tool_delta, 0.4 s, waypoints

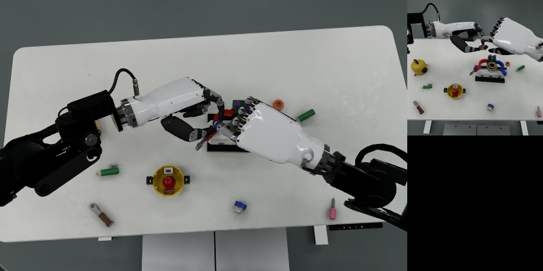R 43 637 212, -67 72 18, -70 -69 19, 31, tips -42 124 188, -45 174 205, -49 122 151, -69 128 142, -89 134 133. L 26 654 228, 82 42 -38, 54 -36 76, 18, tips 37 101 197, 41 155 210, 44 111 155, 65 115 148, 87 119 142. Camera 959, 0 95 30, 100 0 0

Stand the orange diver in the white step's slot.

R500500515500500500498t500500500i500501500m500500500r500500500l500500500 L500500500500500500482t500500500i500500500
